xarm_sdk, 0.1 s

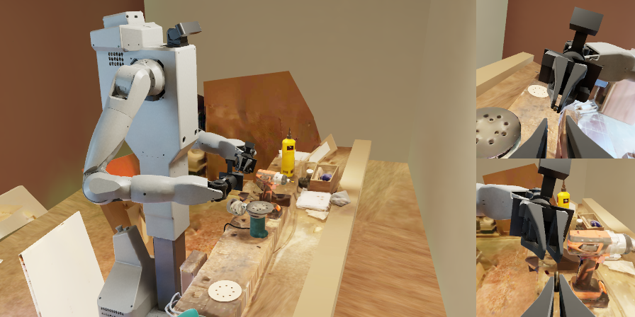R 391 -76 255, 3 100 -7, 100 -3 -1, 5. L 385 -24 259, 19 -98 0, -95 -18 27, 17. Camera 955 -1660 944, -32 88 -34, 94 34 0
right.set_servo_cartesian([390.7, -75.8, 255.5, -169.9, -85.7, 78.4])
right.set_gripper_position(48)
left.set_servo_cartesian([384.5, -23.9, 259.5, 90.5, -74.2, 10.2])
left.set_gripper_position(156)

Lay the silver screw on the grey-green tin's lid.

right.set_servo_cartesian([389.6, -75.3, 257.5, -180.2, -85.7, 89.0])
right.set_gripper_position(0)
left.set_servo_cartesian([390.0, -38.3, 261.0, 91.6, -74.0, 9.0])
left.set_gripper_position(170)
